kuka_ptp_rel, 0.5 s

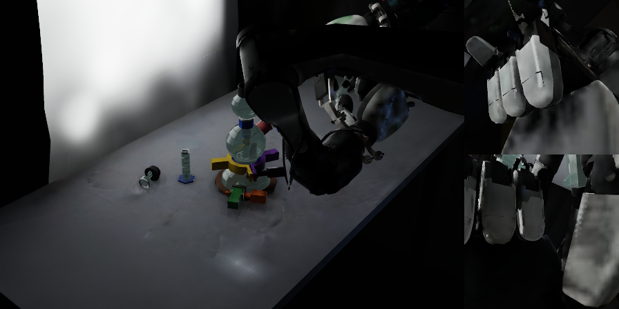R joints -6 -37 25 -25 -22 -51, 331 -95 212, -22 33 -92, -76 -65 -5, 15, tips 44 94 67, 45 52 72, 27 74 5, 40 74 -9, 51 73 -27. L joints 63 -58 38 52 -78 139, 242 3 259, 48 -73 -48, -55 -68 48, 28, tips 36 -100 69, 35 -46 71, 12 -75 5, 24 -76 -10, 38 -77 -26. Camera -248 942 737, 56 -66 -51, -76 -65 0

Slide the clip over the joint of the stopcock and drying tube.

R: PTP_REL {A1 -0.10, A2 -0.07, A3 0.26, A4 -0.51, A5 0.02, A6 0.58}
R: GRIP(0.0)
L: PTP_REL {A1 5.14, A2 -1.80, A3 -3.40, A4 -12.11, A5 -4.53, A6 -4.72}
L: GRIP(34.0)
